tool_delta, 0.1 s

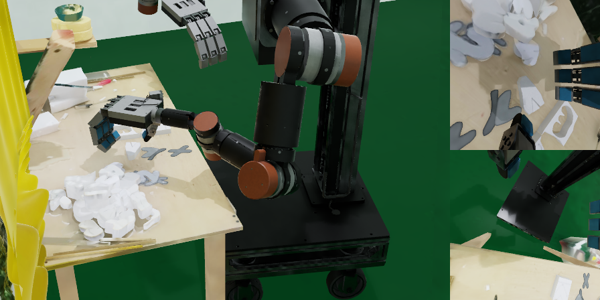R -74 959 2027, 3 99 14, -4 -13 99, 139, tips -101 -33 150, -163 -199 128, -133 -216 127, -103 -233 125. L -263 1061 1618, -3 100 0, -99 -3 -12, 58, tips -102 58 139, -110 132 141, -82 147 140, -51 157 134. Base. Camera 1107, 0 56 83, 100 0 0

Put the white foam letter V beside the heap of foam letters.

R500500500500500500502t500499500i500499500m500501500r500501500 L500500502500500500501t500500500i500500500r500500500 B500500500
